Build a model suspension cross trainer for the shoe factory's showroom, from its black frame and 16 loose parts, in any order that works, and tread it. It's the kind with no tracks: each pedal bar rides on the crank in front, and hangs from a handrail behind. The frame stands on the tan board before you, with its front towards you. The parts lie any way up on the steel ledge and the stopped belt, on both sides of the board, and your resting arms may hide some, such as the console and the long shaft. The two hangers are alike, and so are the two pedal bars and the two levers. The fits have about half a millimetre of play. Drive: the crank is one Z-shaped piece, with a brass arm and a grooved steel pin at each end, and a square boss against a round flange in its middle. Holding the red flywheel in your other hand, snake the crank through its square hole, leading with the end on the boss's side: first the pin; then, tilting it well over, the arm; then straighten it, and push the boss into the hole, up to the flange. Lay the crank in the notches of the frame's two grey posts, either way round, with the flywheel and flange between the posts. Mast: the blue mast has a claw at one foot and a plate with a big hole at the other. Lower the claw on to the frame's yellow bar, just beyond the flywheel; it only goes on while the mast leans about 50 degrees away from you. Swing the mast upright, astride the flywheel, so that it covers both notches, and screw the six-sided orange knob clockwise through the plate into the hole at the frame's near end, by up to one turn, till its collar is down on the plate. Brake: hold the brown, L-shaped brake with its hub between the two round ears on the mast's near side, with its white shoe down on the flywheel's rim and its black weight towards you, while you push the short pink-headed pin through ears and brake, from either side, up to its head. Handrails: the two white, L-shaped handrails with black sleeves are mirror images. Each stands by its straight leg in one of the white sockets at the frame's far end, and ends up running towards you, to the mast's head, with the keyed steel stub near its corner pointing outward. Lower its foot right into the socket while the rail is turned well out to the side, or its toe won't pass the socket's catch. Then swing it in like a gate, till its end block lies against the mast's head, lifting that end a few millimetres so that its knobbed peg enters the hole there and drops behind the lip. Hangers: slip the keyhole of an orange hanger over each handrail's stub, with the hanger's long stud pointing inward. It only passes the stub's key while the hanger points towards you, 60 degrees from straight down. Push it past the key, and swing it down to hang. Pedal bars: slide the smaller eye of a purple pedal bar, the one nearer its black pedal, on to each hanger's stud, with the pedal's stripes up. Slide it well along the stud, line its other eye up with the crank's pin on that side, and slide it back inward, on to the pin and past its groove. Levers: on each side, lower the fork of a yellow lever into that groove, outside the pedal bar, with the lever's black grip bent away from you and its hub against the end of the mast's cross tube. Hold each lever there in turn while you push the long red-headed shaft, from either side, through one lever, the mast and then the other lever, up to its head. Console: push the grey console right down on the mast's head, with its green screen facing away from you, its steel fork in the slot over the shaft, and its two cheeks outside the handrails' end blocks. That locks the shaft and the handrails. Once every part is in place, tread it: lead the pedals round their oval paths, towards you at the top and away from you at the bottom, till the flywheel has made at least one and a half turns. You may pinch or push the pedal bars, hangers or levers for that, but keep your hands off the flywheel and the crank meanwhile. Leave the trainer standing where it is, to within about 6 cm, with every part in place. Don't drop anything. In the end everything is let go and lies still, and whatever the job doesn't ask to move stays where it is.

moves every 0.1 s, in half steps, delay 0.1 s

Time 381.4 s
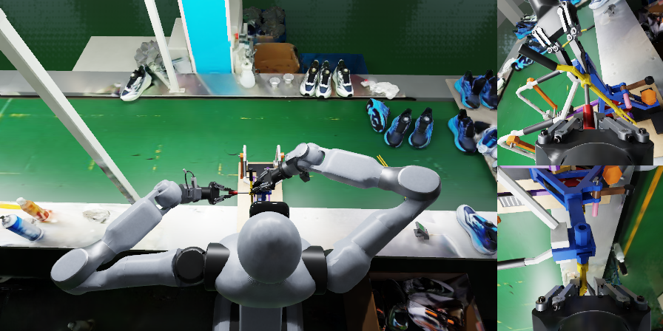C557 R493761386430571492496485401021e620678346 L481762388575558533501549413016e365712290

R528480515 L502500500
R528482517 L504500501
R526484517 L506500501
R523488519 L506500499
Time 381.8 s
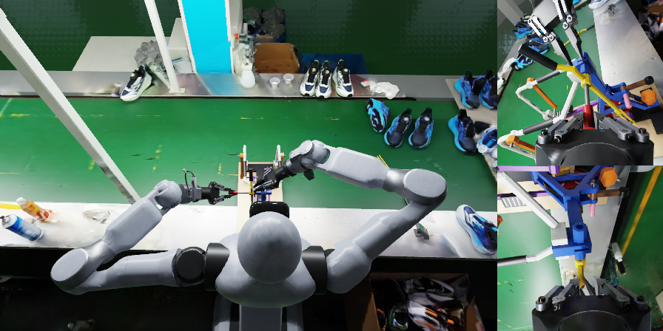C557 R497756386429570492496485401022e622678343 L481762388575558533501549413016e365712291

R521492520 L506498499
R514500518 L508498499
R510504519 L510498501
R508504517 L512498500
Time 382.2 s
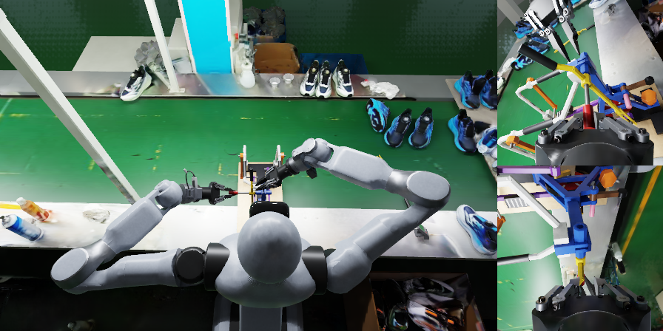C557 R499754386429570492496485401022e624678341 L482762388574558533501549413016e365712291

R508504517 L514498498
R508504515 L514498498
R505504511 L514498498
R505502507 L514498498
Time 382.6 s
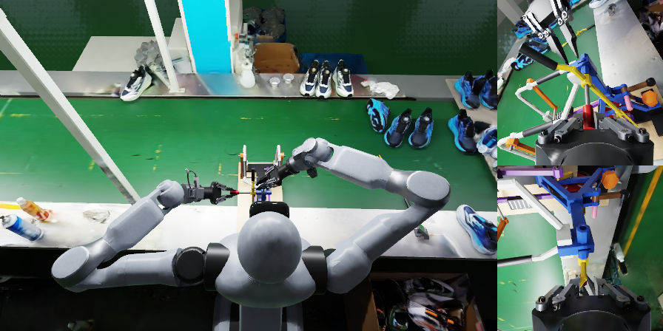C557 R499755387430571493495485401022e624677341 L483762388574558533501549413016e365711293

R505502507 L514498498
R503500506 L510498497
R503500506 L508498497
R503500506 L508498497
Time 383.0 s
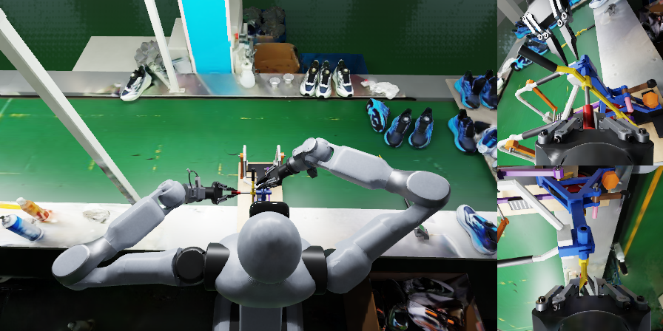C557 R500755387430571493495485401022e624677341 L484762388574558533501549413016e365711294

R503500506 L506498497
R503500506 L506500497
R502500504 L506500497
L506498497
L506498497
L506498497
L506498497
L506498497
L506498497
L504500498
